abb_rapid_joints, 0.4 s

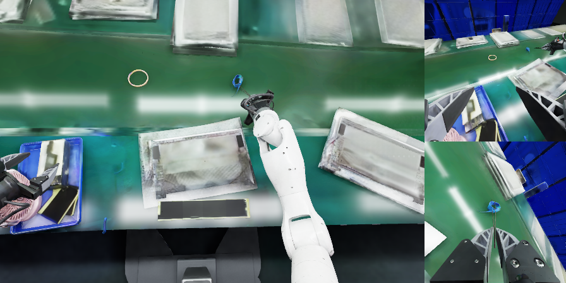R joints -58 -70 69 -70 -34 25 29, 666 -215 90, 82 9 -57, 52 -53 67, 4. L joints 130 -42 -152 -121 -38 53 -49, 352 404 281, 74 -30 -60, -38 -93 0, 80. Camera 150 3 933, 37 -6 -93, -2 -100 6
T_ROB_R: MoveAbsJ [-57.8,-70.2,68.8,-69.5,-33.6,25.3,29.3], vmax, fine, tool0;
T_ROB_R: g_MoveTo 3.8;
T_ROB_L: MoveAbsJ [130.1,-41.7,-151.5,-120.9,-37.6,53.0,-49.3], vmax, fine, tool0;
T_ROB_L: g_MoveTo 79.6;

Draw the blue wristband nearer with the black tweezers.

T_ROB_R: MoveAbsJ [-39.8,-72.9,58.5,-48.6,-45.8,14.7,35.2], vmax, fine, tool0;
T_ROB_R: g_MoveTo 0.0;
